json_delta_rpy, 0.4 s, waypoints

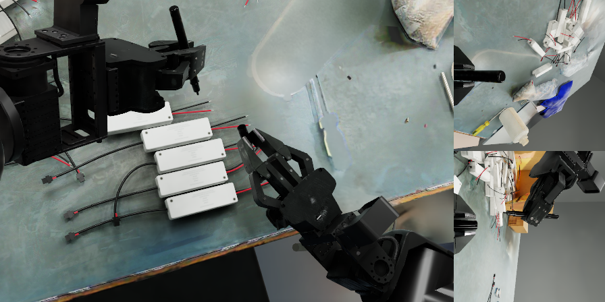R 290 -67 135, 90 44 -3, 44 -90 0, 12. L 394 4 200, 26 -87 -42, -64 -49 60, 12. Camera 188 170 719, 16 -32 -93, -26 -92 28

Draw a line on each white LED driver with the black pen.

{"right": {"position": {"x": 10.9, "y": 19.2, "z": 3.0}, "rotation": {"roll": -0.1, "pitch": -0.1, "yaw": 0.0}, "grip": 0.00}, "left": {"position": {"x": -2.2, "y": -3.8, "z": 5.9}, "rotation": {"roll": -2.8, "pitch": 3.4, "yaw": -0.1}, "grip": 0.00}}
